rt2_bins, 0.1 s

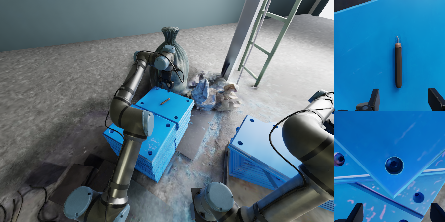R 258 -991 535, 0 2 -100, 100 7 0, 87. L 723 -90 566, -5 5 -100, -71 -71 0, 65. Camera -126 -62 1236, 68 -3 -73, -4 -100 1

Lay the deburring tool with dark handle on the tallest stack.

1 128 128 128 128 128 128 0 128 128 128 128 128 128 65
